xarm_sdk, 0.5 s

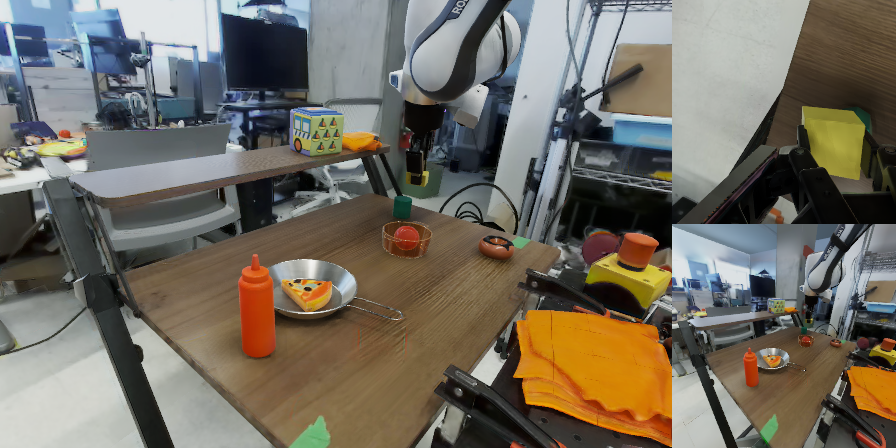R 650 -281 95, 13 -31 -94, -32 89 -34, 37. Camera 262 423 293, 61 -70 -38, -74 -67 6
arm.set_servo_cartesian([649.6, -281.1, 95.3, -160.2, 0.6, -159.9])
arm.set_gripper_position(355)

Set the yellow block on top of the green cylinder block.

arm.set_servo_cartesian([665.5, -263.5, 93.1, -161.1, -0.3, -160.4])
arm.set_gripper_position(0)
